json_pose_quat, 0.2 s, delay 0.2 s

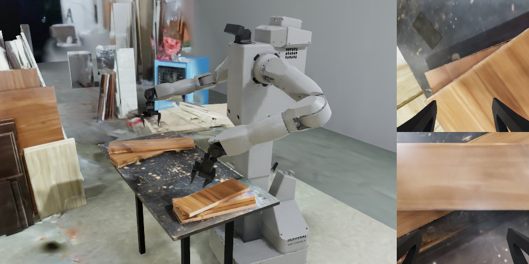R 505 -474 160, 9 52 -85, 98 -19 0, 89. L 474 345 134, 29 -29 -91, -86 33 -38, 57. Camera 965 1701 912, -32 -88 -34, -94 34 0
{"right": {"position": [0.505, -0.474, 0.160], "rotation": [0.175, -0.741, -0.613, -0.209], "gripper": 0.089}, "left": {"position": [0.474, 0.345, 0.134], "rotation": [0.042, -0.541, 0.814, -0.204], "gripper": 0.057}}

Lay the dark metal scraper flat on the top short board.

{"left": {"position": [0.519, 0.293, 0.139], "rotation": [0.028, -0.652, 0.744, -0.146], "gripper": 0.062}}
